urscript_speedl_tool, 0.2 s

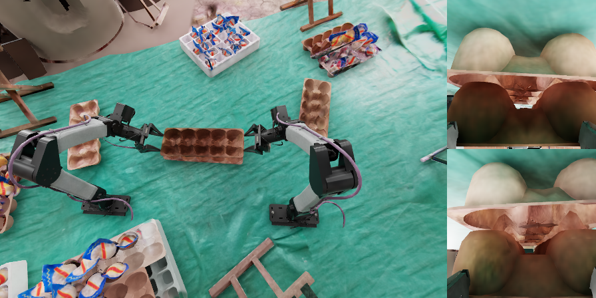R 87 793 347, -79 61 2, -5 -3 -100, 70. L -303 800 354, 77 64 -6, 4 5 100, 70. Camera 888, -2 93 37, 100 2 0

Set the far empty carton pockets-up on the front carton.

speedl(in_tool([0.027, 0.025, 0.013, 0.07, 0.01, 0.00]), a=5) # right
rq_move(55) # right
speedl(in_tool([0.011, 0.012, 0.020, 0.04, -0.03, 0.06]), a=5) # left
rq_move(55) # left
